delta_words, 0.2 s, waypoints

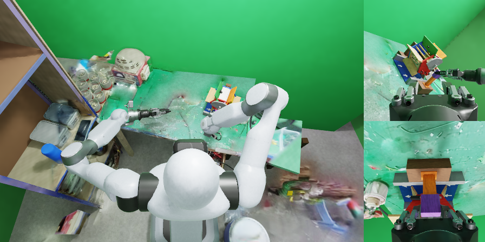R 238 1121 666, 27 70 66, -92 -1 39, 39. L -76 1076 659, 96 14 24, 27 -70 -66, 49. Camera 1247, 1 88 48, 100 -1 0

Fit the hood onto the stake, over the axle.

R right 0 tipaway 0 open 15 L right 0 tipaway 0 open 1
